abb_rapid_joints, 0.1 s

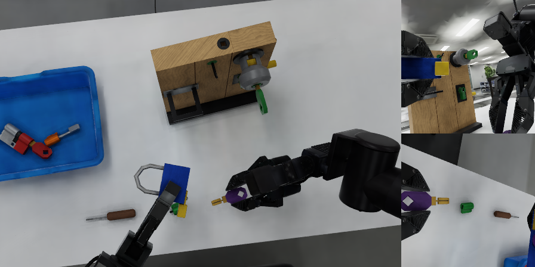R joints -43 -40 85 -79 -13 2 41, 329 -51 79, -11 60 -79, 98 21 2, 29. L joints -31 46 -108 -92 -37 41 60, 343 81 209, 78 -62 10, 19 7 -98, 28. Camera 233 38 1178, 22 -2 -98, -11 -99 0
T_ROB_R: MoveAbsJ [-42.8,-39.6,84.7,-79.0,-12.5,2.1,41.1], vmax, fine, tool0;
T_ROB_R: g_MoveTo 29.4;
T_ROB_L: MoveAbsJ [-31.3,45.6,-107.7,-92.4,-37.4,40.8,60.0], vmax, fine, tool0;
T_ROB_L: g_MoveTo 27.9;

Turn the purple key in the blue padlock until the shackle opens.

T_ROB_R: MoveAbsJ [-40.7,-45.5,81.2,-93.1,-14.0,11.1,36.7], vmax, fine, tool0;
T_ROB_R: g_MoveTo 0.0;
T_ROB_L: MoveAbsJ [-27.2,49.7,-105.8,-98.8,-34.7,44.2,63.3], vmax, fine, tool0;
T_ROB_L: g_MoveTo 0.0;
